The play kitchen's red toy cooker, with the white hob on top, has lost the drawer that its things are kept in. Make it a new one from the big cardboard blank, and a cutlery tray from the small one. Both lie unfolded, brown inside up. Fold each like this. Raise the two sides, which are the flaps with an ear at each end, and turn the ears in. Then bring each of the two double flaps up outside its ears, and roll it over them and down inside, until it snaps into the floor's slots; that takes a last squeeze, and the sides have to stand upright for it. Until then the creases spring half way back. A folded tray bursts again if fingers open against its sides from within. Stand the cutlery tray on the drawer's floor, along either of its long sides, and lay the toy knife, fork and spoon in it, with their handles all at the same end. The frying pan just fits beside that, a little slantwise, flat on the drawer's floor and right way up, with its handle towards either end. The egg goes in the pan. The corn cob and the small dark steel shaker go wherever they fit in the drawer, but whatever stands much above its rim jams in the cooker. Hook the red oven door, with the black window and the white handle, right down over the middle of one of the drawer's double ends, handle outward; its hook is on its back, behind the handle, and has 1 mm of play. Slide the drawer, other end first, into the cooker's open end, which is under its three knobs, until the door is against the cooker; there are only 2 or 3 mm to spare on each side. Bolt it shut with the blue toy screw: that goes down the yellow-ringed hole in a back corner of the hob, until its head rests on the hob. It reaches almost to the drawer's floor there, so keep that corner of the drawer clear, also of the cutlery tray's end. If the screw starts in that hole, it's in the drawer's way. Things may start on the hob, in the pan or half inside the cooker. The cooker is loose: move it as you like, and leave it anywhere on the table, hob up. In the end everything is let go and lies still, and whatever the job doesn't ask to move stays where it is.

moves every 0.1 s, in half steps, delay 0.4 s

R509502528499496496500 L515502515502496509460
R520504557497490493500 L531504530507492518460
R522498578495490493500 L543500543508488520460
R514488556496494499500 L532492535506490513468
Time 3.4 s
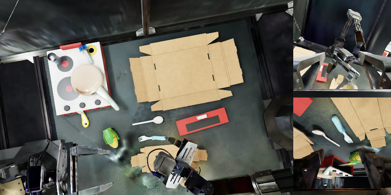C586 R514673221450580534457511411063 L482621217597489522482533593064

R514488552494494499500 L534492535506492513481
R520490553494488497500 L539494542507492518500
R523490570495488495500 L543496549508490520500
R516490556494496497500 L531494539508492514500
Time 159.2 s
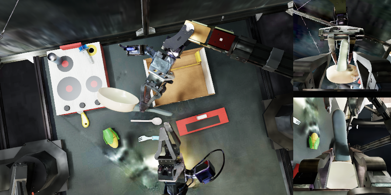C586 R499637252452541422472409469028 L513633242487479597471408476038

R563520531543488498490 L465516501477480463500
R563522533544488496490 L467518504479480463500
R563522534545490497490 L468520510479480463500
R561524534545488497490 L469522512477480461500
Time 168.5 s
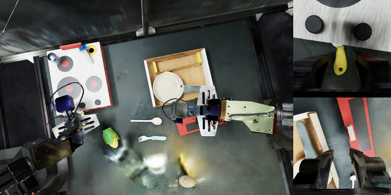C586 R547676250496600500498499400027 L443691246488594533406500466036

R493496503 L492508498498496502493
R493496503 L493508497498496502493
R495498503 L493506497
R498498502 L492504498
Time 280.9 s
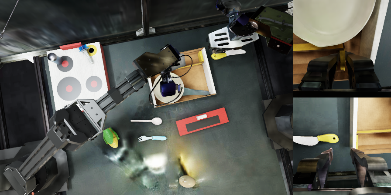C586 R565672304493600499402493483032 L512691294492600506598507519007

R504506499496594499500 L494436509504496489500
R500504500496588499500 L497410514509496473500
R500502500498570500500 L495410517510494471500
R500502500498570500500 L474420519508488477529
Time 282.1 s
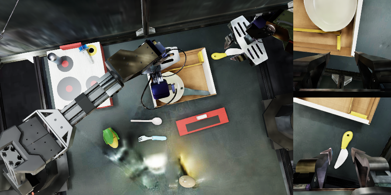C586 R575671302496600500455499589034 L507670291511599510595487528045

R526518493499516496500 L417488521503470482500
R511512496498508498500 L413488518502470480500
R504508499 L420490515501472482500
R502508498 L415492516499472482500
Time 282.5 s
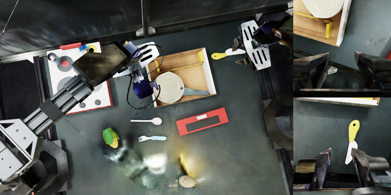C586 R582675300498600500472499596034 L494666292520597515588476542045

R502508498 L413492516499472482500
R502508498 L422494515499474484500
R502508498 L448500514483442481500
R502506498 L473506511470412476500
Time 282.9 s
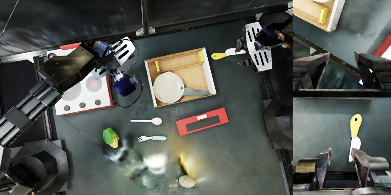C586 R584675299499600500477499597034 L482664293528594520577465554045

R500504498 L486508510462396474500
L488508510460394474500
L459502512472422476500
L428496517486452477500
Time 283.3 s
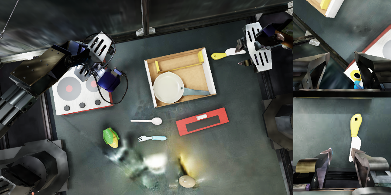C586 R584676299499600500477500597034 L472662294534591523555461574045

L419492519496468481500
L415492518498472481500
L414494512496472479500
L422496513496474481500
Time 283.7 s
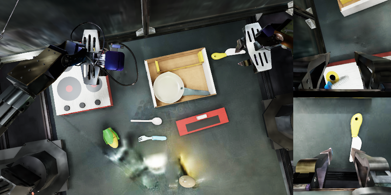C586 R584676299499600500478500597034 L470661293537590523502475597045

L418496515494474480500
L416496512492474478500
L420496511494476480500
L417498510492476478500
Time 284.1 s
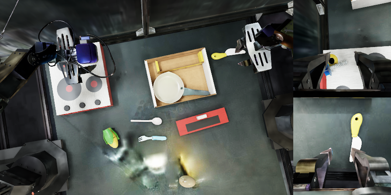C586 R584676299499600500478500598034 L457659294544585527484477596045

L421498509490478478500
L423498510490478480500
L446502506492484486500
L456504504494488489500
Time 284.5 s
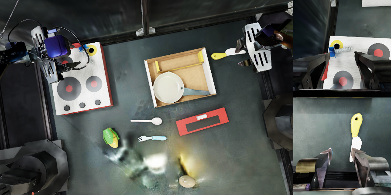C586 R584676299499600500478500598034 L445656296551580532469483594045

L460504505494490489500
L456504506494488489500
L458506506494488491500
L464508505493490493500
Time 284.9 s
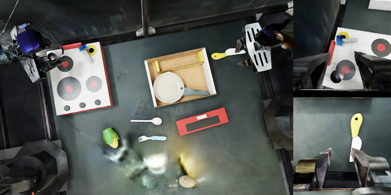C586 R584676299499600500478500598034 L435654297556575534459490591045

L469510504495492495500
L469510504495494495500
L469510504495494493500
L468510506495492493500
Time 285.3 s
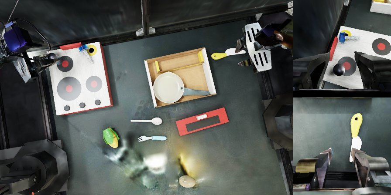C586 R584676299499600500478500598034 L430653297559573536454494589045

L475512505493494495500
L481516504494496497500
L485514505494496499500
L486516508
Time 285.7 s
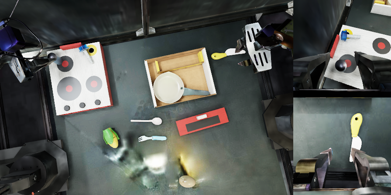C586 R584676299499600500478500598034 L427652297560571536452496588045

L484516507
L484514507
L486508508
L493504505
